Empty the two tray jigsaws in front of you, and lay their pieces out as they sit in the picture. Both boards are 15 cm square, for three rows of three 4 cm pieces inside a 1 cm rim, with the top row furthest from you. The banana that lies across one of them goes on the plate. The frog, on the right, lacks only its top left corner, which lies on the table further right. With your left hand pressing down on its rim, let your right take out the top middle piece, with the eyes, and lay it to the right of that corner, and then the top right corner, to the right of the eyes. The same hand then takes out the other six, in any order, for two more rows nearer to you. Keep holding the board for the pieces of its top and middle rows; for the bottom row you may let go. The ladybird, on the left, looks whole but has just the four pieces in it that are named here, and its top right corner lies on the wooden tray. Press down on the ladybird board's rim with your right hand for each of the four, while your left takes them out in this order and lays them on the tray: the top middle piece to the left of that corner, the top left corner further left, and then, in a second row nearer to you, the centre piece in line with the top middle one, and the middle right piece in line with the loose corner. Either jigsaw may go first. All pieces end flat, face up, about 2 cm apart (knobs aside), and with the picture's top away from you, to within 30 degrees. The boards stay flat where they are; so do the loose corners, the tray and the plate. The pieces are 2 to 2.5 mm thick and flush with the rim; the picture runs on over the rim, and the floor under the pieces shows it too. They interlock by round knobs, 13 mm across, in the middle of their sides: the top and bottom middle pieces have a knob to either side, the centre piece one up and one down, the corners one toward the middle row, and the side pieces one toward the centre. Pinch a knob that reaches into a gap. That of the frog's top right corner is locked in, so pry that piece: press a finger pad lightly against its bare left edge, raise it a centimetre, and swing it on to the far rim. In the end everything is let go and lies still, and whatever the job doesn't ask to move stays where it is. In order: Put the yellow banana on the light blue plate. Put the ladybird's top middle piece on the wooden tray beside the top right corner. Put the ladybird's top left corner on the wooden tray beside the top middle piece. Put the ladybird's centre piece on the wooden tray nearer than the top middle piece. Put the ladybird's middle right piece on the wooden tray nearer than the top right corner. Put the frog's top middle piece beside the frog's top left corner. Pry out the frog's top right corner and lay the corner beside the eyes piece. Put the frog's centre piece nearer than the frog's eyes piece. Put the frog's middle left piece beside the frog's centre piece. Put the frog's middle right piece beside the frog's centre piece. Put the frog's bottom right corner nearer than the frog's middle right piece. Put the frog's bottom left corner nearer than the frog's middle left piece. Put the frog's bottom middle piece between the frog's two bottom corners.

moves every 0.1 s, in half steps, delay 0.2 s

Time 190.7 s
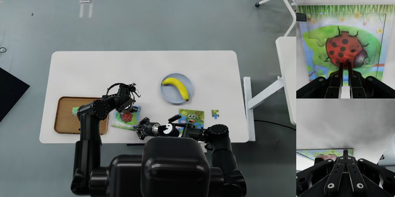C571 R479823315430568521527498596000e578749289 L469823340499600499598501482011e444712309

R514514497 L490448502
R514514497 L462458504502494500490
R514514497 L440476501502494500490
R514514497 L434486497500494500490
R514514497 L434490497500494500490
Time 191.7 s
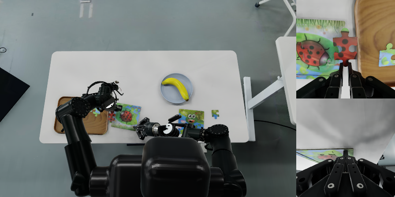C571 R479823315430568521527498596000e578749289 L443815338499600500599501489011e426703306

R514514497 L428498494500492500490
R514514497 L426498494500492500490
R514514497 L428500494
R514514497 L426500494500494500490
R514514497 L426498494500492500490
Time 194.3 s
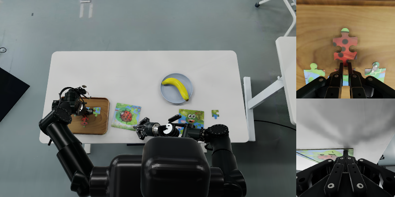C571 R479823315430568521527498596000e578749289 L408822334499600500600501499011e413710299

R514514497
R514514497 L500498500500500500514
R514514497 L500496500500500500513
R514514497 L502480498500490500511
R514514497 L504464498500478500500
R514514497 L526462501500468500500
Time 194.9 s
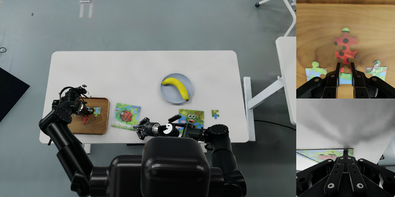C571 R479823315430568521527498596000e578749289 L409821334499600499600501502022e412708299

R514514497 L546468500500464500500
R514514497 L564484497500466500500
R514514497 L568494497500464500500
R514514497 L546500496500480500500
R514514497 L546500496500480500500
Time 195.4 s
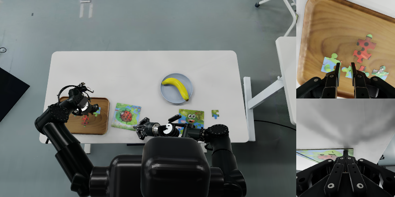C571 R479823315430568521527498596000e578749289 L422815334500600499593500536023e413702299

R514514497 L558500495500468500500
R514514497 L548500496500482498500
R514514497 L544500494500482500500e533490516
R514514497 L558500493500468502500e545488522
R514514497 L546498498498482502500
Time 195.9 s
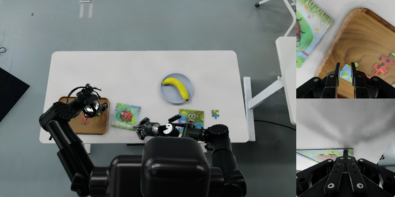C571 R479823315430568521527498596000e578749289 L434815333501600500582500557023e418701302

R514514497 L544500496498482502500
R514514497 L558500495500468502500
R514514497 L548500494500480498500
R514514497 L546500494500480500500e541492514
R514514497 L558502495500468502500e553492517
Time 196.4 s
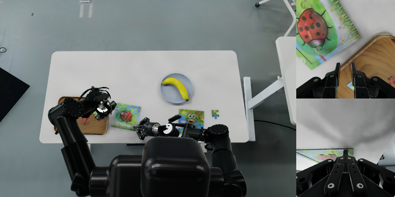C571 R479823315430568521527498596000e578749289 L447814332501600499567500574023e426701306

R514514497 L544500498500484502500
R514514497 L544500496500482500500
R514514497 L558500495500468500500
R514514497 L546502494498480500500e538500508
R514514497 L538508492498480500500e538504508
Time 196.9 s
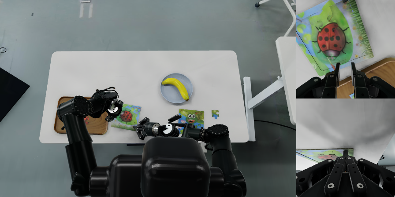C571 R479823315430568521527498596000e578749289 L460814331501600499548500588023e434701308

R514514497 L540510500502474502500
R514514497 L540510496500480500500
R514514497 L524520495498480500500
R514514497 L512526497500478502500
R514514497 L510526494500480502500
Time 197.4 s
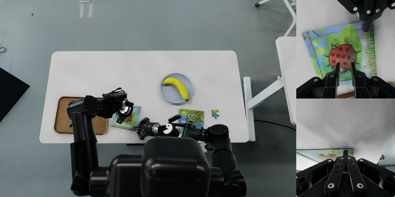C571 R479823315430568521527498596000e578749289 L468817331501600500529500596023e440704309

R514514497 L508522494498484500500
R514514497 L502518496498490500500
R514514497 L498518498
R514514497 L500516498500496500500
R514514497 L500516496500494500500
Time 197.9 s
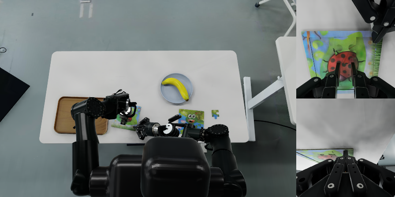C571 R479823315430568521527498596000e578749289 L470822331500600500519500598023e442709309

R514514497 L498516496
R514514497 L498510498
R514514497 L498504498
R514514497
R514514497 L498502496
